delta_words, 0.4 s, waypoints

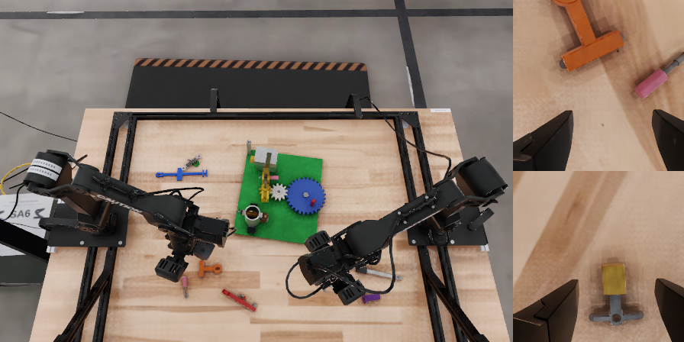R 173 982 159, -17 98 -14, -50 3 87, 45. L -191 990 199, -3 95 -30, -37 -29 -88, 44. Camera 1042, 0 91 42, 100 1 0

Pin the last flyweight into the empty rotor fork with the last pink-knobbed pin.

R left 11 up 1 near 7 tipaway 13 tipright 20 open 1 L left 21 down 7 near 4 tipnear 27 cw 29 tipright 23 open 1
